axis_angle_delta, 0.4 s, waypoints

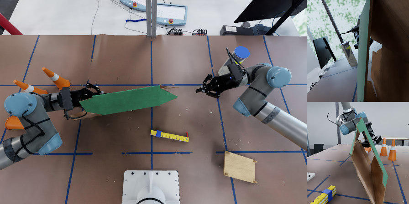R 482 -237 164, -21 95 -24, 98 21 0, 1. L 460 195 180, 24 -94 -23, -91 -14 -39, 4. Camera 188 -8 796, 35 -1 -94, -2 -100 1

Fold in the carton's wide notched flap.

right position: -0.2 1.0 -0.6; rotation: 0.11 -0.99 0.08 0.2; gripper: 0.0
left position: 0.7 0.3 -2.6; rotation: 0.17 -0.99 0.00 15.3; gripper: 0.0
